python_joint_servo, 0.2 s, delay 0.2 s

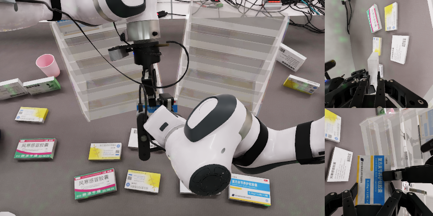R joints 58 13 10 -127 -91 142 47, 325 27 199, 74 25 -62, 64 0 77, 74. L joints -31 34 -11 -85 -24 89 -126, 348 51 221, -65 -8 -75, 76 -5 -65, 19. Camera -23 2 799, 52 3 -86, 0 -100 -4
right.servo_j([1.010, 0.225, 0.170, -2.221, -1.581, 2.475, 0.815])
right.gripper.move(0.074)
left.servo_j([-0.546, 0.590, -0.196, -1.485, -0.416, 1.557, -2.193])
left.gripper.move(0.019)

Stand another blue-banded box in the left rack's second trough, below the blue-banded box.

right.servo_j([1.007, 0.227, 0.173, -2.219, -1.580, 2.475, 0.813])
right.gripper.move(0.089)
left.servo_j([-0.546, 0.591, -0.198, -1.484, -0.413, 1.558, -2.196])
left.gripper.move(0.018)
